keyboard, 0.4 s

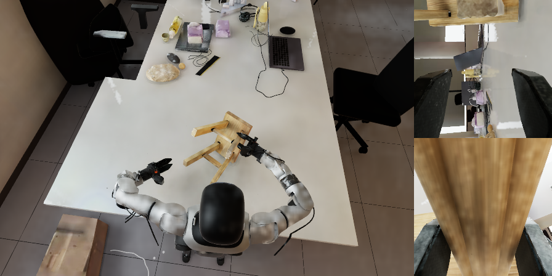R 151 846 512, -74 9 67, 30 -84 45, 35. L -139 943 438, 84 10 53, -6 99 -9, 39. Camera 1057, 2 86 52, 100 -3 0

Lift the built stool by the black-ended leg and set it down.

R> d6 f17 w1 k13 e1 j9 x35
